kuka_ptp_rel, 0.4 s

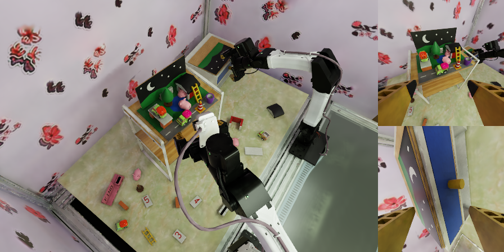R joints -6 101 74 -18 5 95, 482 -369 148, 69 -16 -71, -69 15 -71, 93. L joints -22 66 88 -43 10 4, 307 155 426, 80 -49 -34, -52 -85 0, 93. Camera 119 448 1024, 31 -42 -86, -81 -59 0

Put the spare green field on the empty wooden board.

R: PTP_REL {A1 -1.01, A2 4.17, A3 3.49, A4 3.24, A5 -1.03, A6 -0.84}
L: PTP_REL {A1 0.00, A2 0.00, A3 0.00, A4 0.08, A5 0.00, A6 -0.16}
